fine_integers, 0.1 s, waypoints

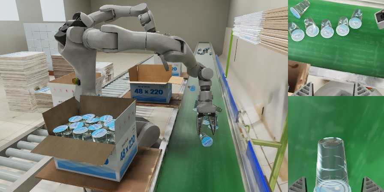R 498 -447 61, -21 -31 -93, 82 -57 1, 74. L 515 -80 372, 30 -27 -91, -68 -74 -1, 53. Camera -375 -1036 646, 56 76 -34, 81 -59 0
49834,-44680,6147,25885,13552,-4898,7391,51495,-7959,37181,27408,-10675,5844,5263

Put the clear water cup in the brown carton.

48683,-45572,2547,25939,13585,-5022,7388,51419,-7925,37099,27307,-10727,5890,5412
